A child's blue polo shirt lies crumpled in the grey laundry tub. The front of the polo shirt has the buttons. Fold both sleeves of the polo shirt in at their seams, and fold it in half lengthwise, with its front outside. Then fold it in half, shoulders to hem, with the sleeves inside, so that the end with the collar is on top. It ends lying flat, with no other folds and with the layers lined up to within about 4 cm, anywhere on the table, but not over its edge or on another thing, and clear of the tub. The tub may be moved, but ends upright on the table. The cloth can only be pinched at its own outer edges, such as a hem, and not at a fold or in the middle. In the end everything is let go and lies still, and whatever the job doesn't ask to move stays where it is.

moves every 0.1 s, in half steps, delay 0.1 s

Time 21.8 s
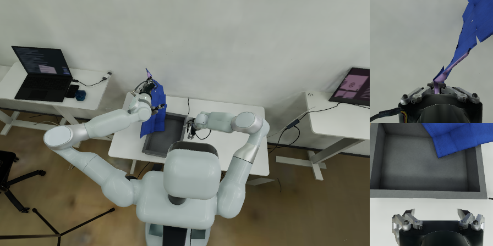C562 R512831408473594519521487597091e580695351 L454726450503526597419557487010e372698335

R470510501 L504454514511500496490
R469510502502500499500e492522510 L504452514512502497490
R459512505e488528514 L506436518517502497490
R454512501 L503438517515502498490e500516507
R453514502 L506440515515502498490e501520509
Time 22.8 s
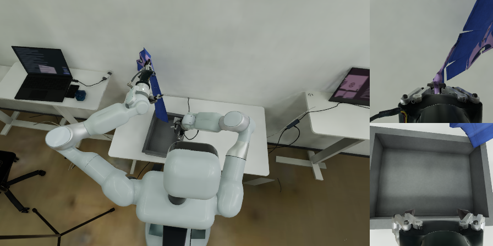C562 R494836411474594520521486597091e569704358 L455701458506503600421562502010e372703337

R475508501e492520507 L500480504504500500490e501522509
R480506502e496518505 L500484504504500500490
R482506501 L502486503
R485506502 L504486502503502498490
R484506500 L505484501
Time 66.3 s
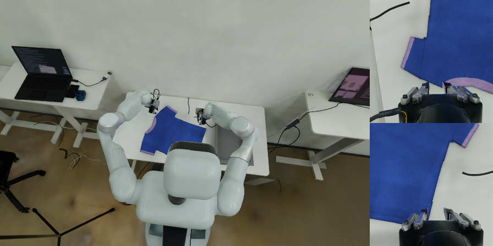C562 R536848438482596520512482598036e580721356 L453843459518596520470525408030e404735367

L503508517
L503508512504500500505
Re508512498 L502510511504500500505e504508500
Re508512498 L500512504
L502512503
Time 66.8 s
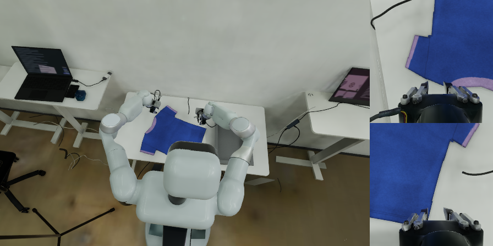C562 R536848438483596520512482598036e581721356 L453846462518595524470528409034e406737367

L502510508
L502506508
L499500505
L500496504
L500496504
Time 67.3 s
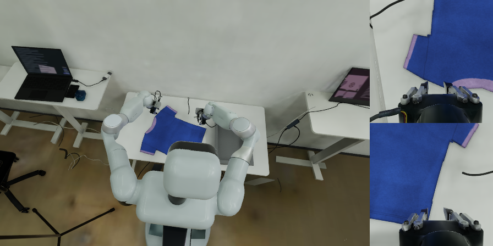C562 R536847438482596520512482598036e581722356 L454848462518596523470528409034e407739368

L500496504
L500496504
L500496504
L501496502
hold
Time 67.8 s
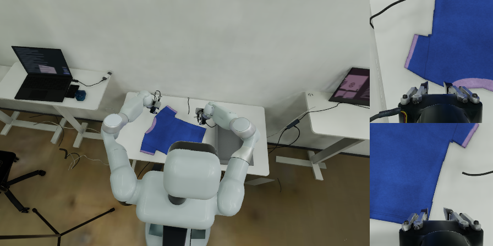C562 R536847438482596520512482598036e581722356 L453848462519595524470528409034e407738368

hold
hold
hold
L510504506505502501500
L522508510509506504500
L542514512511512507500
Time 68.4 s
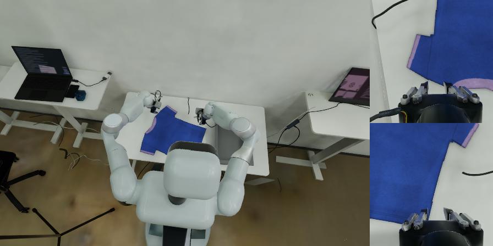C562 R536848438482596520512482598036e581722356 L455848464518595526469531410034e408738368

L557520518514516508500
L562522519515516510500
L553522520513514511500
L556520520513514511500
L555520523516514511500
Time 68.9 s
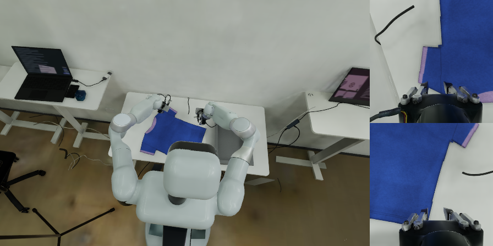C562 R536848438482596520512482598036e581722356 L468852470515592537455539420034e417741371

L551522524514514512496
L543524519511512510500
L524516514507506505500e528524500
L512520512505502504500
L511522515502502503500
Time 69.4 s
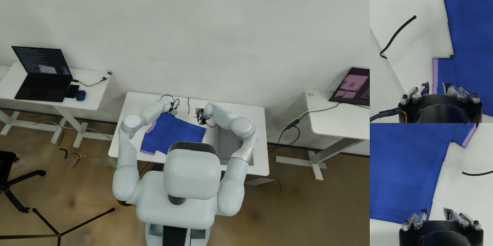C562 R536848438482596520512482598036e581722356 L479856475511588545445543429031e429746372

L517520513
L506516515504502502500
L498514513
L500516507
L502514508
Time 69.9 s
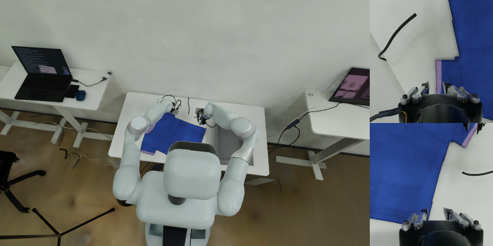C562 R536848438482596520512482598036e581722356 L481860478511588547443544431031e436750372

L500514507
L498512504500498500489
L498512501500498500489
L502508499500500500473
L503504498500502500478
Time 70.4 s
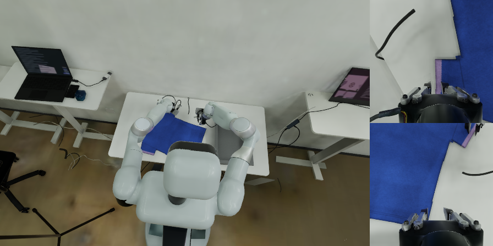C562 R536848438482596520512482598036e581722356 L481863479510588547443544430017e440753371

L502502499500500500489
L500502500498500501490
L501502497498500501490
L501502497500500500490e496506498
hold
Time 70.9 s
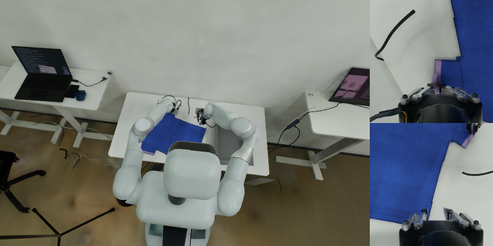C562 R536848438482596520512482598036e581722356 L482863479510588547443544431010e441753371

hold
hold
hold
hold
hold
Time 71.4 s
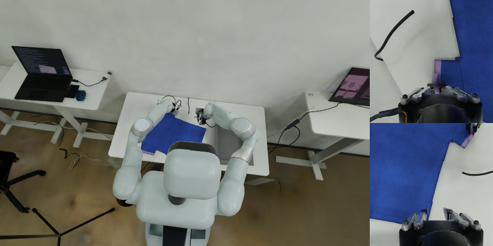C562 R536848438482596520512482598036e582722356 L481863479511588547443544430010e439753371

R516502491498512501500 L500482496503500498490
R531506482497524499500 L497466490507500496490
R534508478498528501500 L497444483510502494490
R526508478499526503500 L504432475515502494490
R519506482498518501500 L510446478510504494490
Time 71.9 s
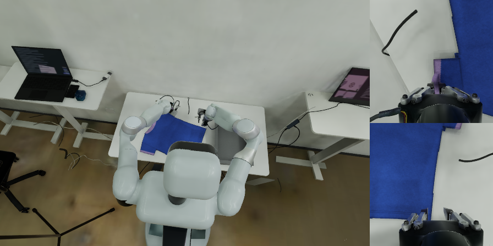C562 R542849435486597522529482594036e586722354 L479855477512584552445549433010e426748371

R507504489500506500500 L511450471514504492490
R496500498 L498440469522502490490
R496500498e490486506 L489450453525502488490e401498461
Re486482508 L493460448529504486490e407514452
L495484436526504485490
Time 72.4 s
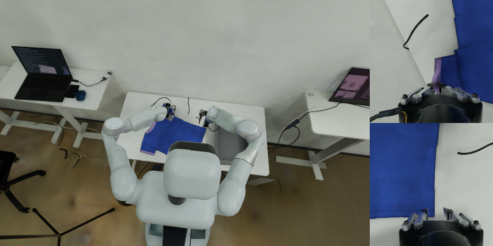C562 R544850433487597523534483592036e588722352 L476841471518571568449566445010e405743365

R496498500 L490492436526502485490
L489508437522502487490
L484522437519500489490
Re485484506 L485534446516500491490
Re485484506 L486542453512502493490
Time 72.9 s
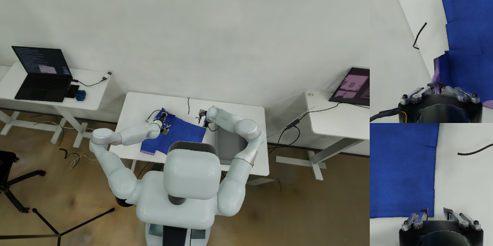C562 R544849433487596523534483593036e587720353 L472841457526551582457582462010e391751354

L488552472507500496490e496552470
L490560487e508554479
L496550498
L500536504
L501516506503500501514
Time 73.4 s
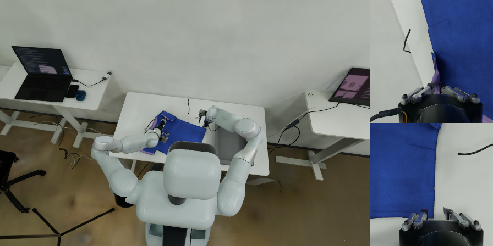C562 R544849433487597523533483593036e586719354 L471854451528547584459585466010e391762349

Re490492503 L499504503503500501505
Re490492503
hold
hold
hold
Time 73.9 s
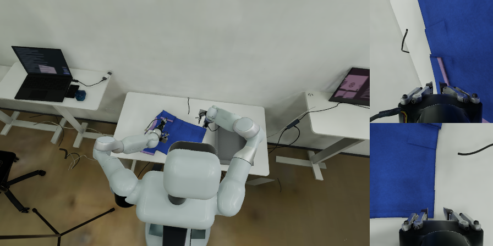C562 R544849433487597523533482593036e585718354 L471855452528547584459585466015e392763349

hold
L500498500500500500515
L500498500500500500515
L500498500500500500510
hold
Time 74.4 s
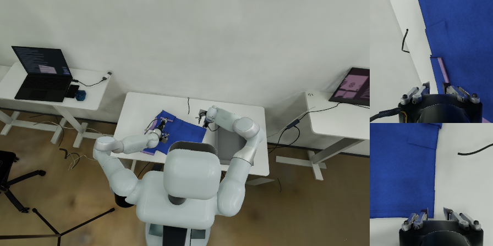C562 R544849433487596523533483593036e584718354 L471855452528546584459585467029e392763349

hold
hold
hold
L494486482
L489472465
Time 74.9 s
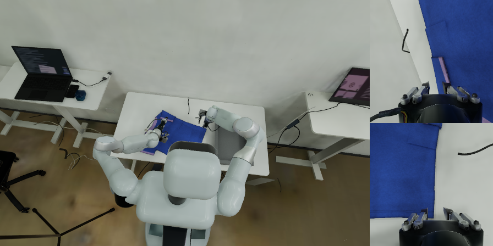C562 R544849433487596523533483593036e584718354 L470854451528546584459585467029e391762348

L484468449495500499500
L483468440487500498500
L488472452490500499500e457480467
L486480453483500498500e456478465
L476490442470500497500
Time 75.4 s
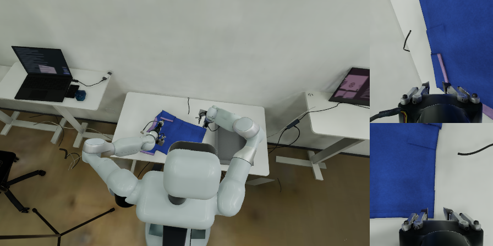C562 R544849433487596523533483593036e584717354 L465848439527553581459582460029e381755342

L468484445466498497500
Re490492503 L470484448467498499500
Re489490504 L476486447467498499500
L470488448465496500500
L471486450465496500500
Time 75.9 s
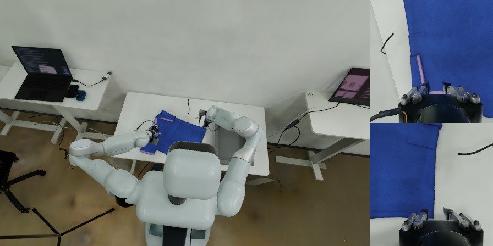C562 R544849433487596523533482593036e583716355 L456847424525576560461564434029e371745336

L470484453465496500500e480480477
L469486451465496500500e482486478
L469488451468494500500
L467490452466494501500
L469490451466496501500
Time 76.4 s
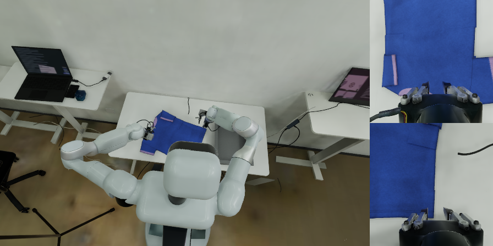C562 R544849433487596523533483593036e583716355 L447845409522592531463538415029e367739331

L463490457467494503500
L463492452465494504500
L464490454465494504500
L465490456466494506500
L469492458468494505500
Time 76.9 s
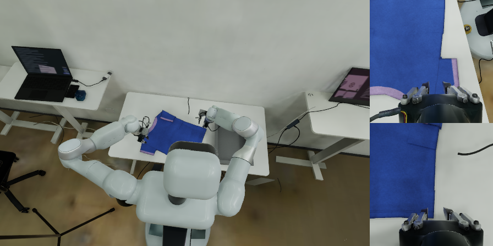C562 R544849433487596523533483593036e583716355 L438843394518598500467506406029e366736332

L473496462473494505500
L478500474481496504500
L487510482487498501500
L491518484488498500500
L491520484489498502500
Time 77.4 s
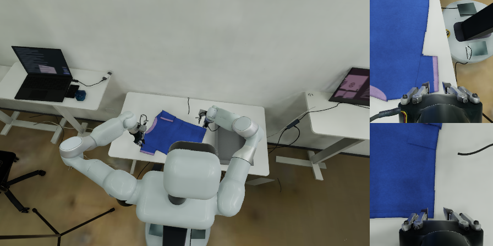C562 R544849433487596523533483593036e583716355 L432843386515597481470487405029e368736334

L495516487492498502500
L499514494496500500505
L501516497497500499505
L501518497
Re492494502 L503518498
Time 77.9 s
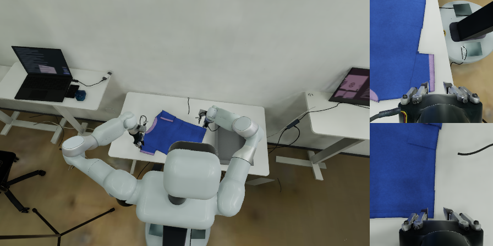C562 R544849433487596523533483593036e583716355 L430847385514596477471482406034e369737335

Re492494502 L503516498
L502510499
L502504499
hold
hold
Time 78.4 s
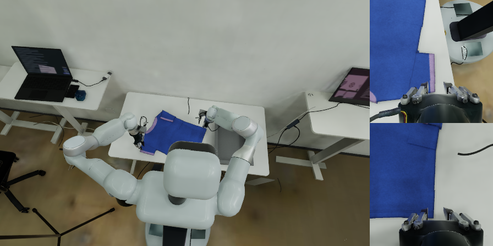C562 R544849433487596523533482593036e582716355 L430849385514596477471482406034e369738336

hold
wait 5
L502510496
L504520495500502500500
L506534490
L506538490501504502500
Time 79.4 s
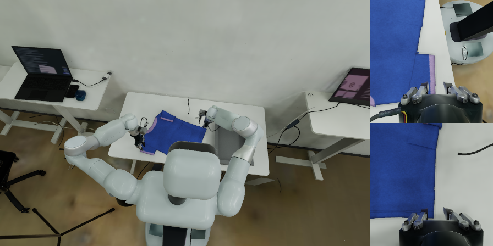C562 R544849433487596523533483593036e582715355 L432852384515596477471482406034e370739337

L502526492
L503522494
L502524496
L502524492
L500518496500502500500
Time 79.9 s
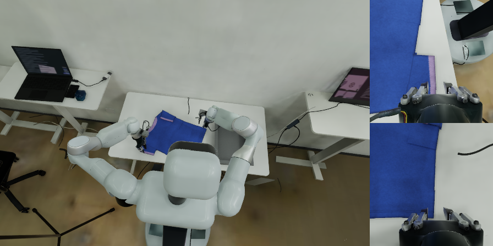C562 R544849433487596523533483593036e582715355 L433859382514596477469482407034e372742338

L499512498
L499510498500502500496
L502512499
L501514497
L501510497
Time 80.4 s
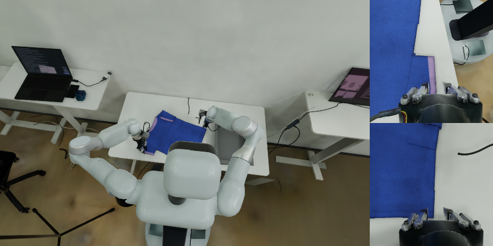C562 R544849433487596523533483593036e582715355 L434862381514596477468482407031e372743339

L499506498501502502489
L498506501501502502489
L500504500500500500473
L498500501500500500478
L498500501500500500490
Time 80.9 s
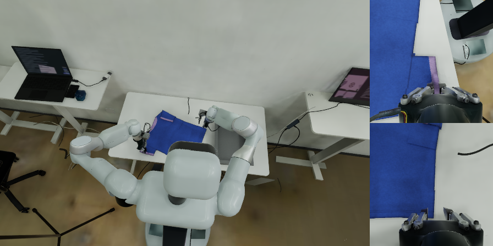C562 R544849433487596523533483593036e582715355 L434864381514596477467482407011e373744339

L498498501500500500490
L498498501500500500490
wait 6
R502500499 L503484505498500501490
R502502499501502502500 L506468510497500502490
L512448521495500503490
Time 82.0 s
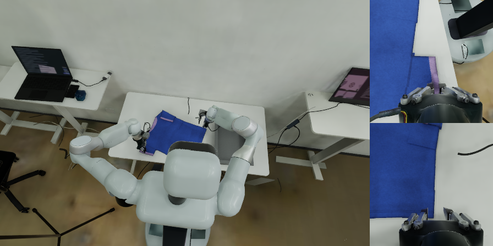C562 R544849433487596523533482593036e582715355 L433861381513596475468481407011e373743340

L516436523493500504490
L514448524
L514452529493500504490
L515448530487500505490
L523452551487500505490
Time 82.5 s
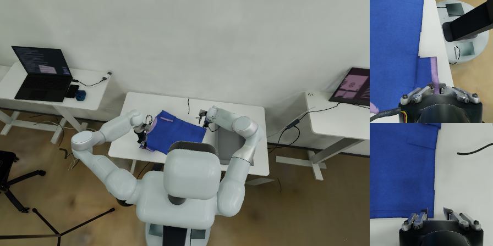C562 R544849433487596523534482592036e583716355 L436848386509594468468472409011e377739346

L520462553484498509490e568474572
L522476557484498509490e582474577
L515488561485500511490
L514506559487498510490
L514518559489498509490
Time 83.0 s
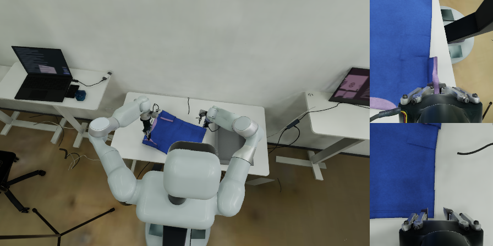C562 R544849433487596523534482592036e583716355 L443840398504589454470457415011e397735362

L504532554492498510490e626484556
L496540549494498510490
L490552534498500508490
L484560521501500509490
L489552502
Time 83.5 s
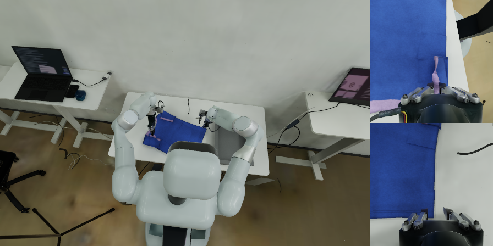C562 R544849433487596523534482592036e583716355 L447850408501585448472450418011e424735374

L494540497
L497520499500500500514
L500508500500500500505
hold
hold
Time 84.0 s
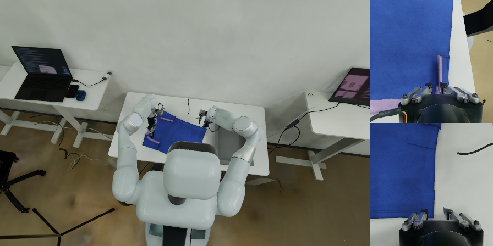C562 R544849433487596523534482592036e583716355 L445856408499585448473450418017e428741373

hold
hold
hold
L502502499500500500514
L502502499500500500514
